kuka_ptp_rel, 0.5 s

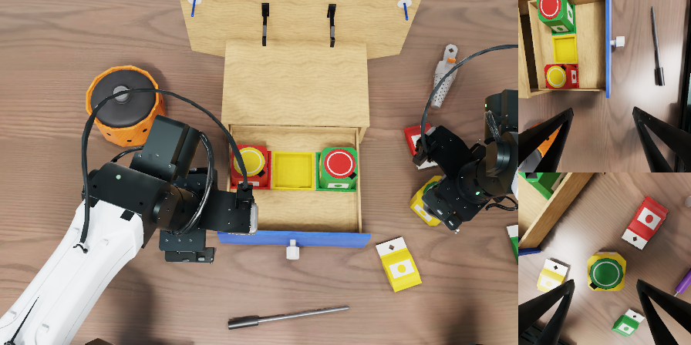R joints -4 90 55 -47 -9 -48, 289 -248 81, 16 15 -98, 69 -73 0, 82. L joints -22 75 52 -53 14 71, 227 121 137, 13 -31 -94, -99 2 -15, 82. Camera 11 34 915, 35 2 -94, 1 -100 -2

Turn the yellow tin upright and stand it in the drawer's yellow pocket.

R: PTP_REL {A1 -0.04, A2 -0.03, A3 -0.16, A4 0.05, A5 0.01, A6 -0.02}
R: GRIP(82.4)
L: GRIP(81.9)
